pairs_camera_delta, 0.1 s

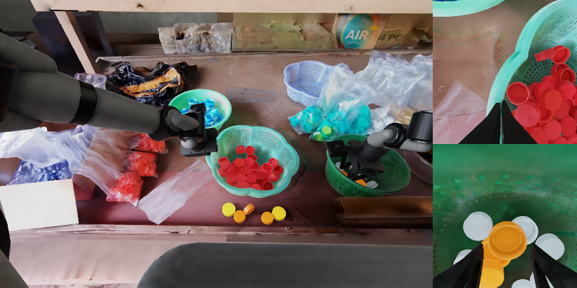R 393 88 645, -17 67 72, 7 -72 69, 46. L -20 15 650, 32 25 91, 95 -12 -30, 1. Base. Camera 565, 0 -69 -72

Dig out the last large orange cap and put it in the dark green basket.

R: position x=+0 y=-13 z=-19 rotation rx=-0.8 ry=-0.3 rz=-0.6 grip=+1 | L: position x=+0 y=+0 z=+0 rotation rx=+0.0 ry=+0.1 rz=+0.0 grip=-1 | base forward=+0 left=+0 turn_left=+0.0
